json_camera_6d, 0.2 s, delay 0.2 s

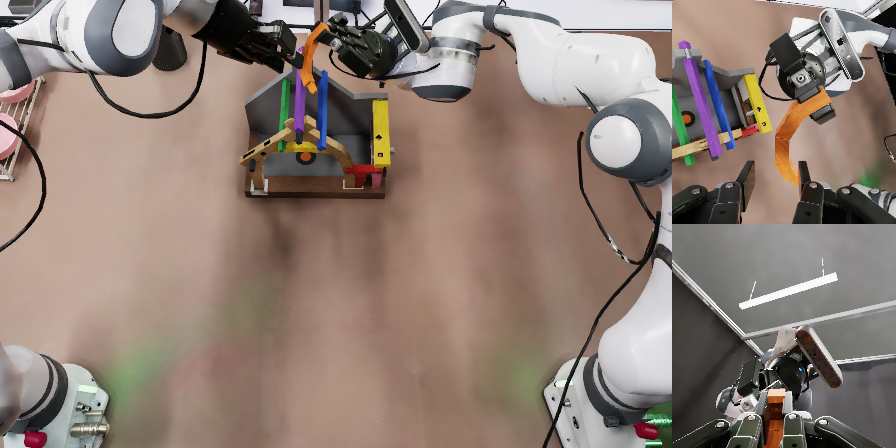R -21 -307 887, -62 1 -78, -40 -86 31, 14. L -77 -256 872, 62 20 76, 77 4 -63, 39. Camera 1147, 1 -45 -89
{"right": {"position": [-0.021, -0.307, 0.887], "rotation": [0.672, -0.510, -0.536, -0.404, -0.860, 0.312], "gripper": 0.014}, "left": {"position": [-0.077, -0.256, 0.872], "rotation": [0.152, -0.980, 0.130, 0.772, 0.036, -0.635], "gripper": 0.039}}

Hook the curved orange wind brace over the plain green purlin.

{"right": {"position": [-0.027, -0.297, 0.888], "rotation": [0.645, -0.536, -0.545, -0.448, -0.843, 0.299], "gripper": 0.000}, "left": {"position": [-0.077, -0.256, 0.872], "rotation": [0.152, -0.980, 0.130, 0.772, 0.035, -0.634], "gripper": 0.040}}
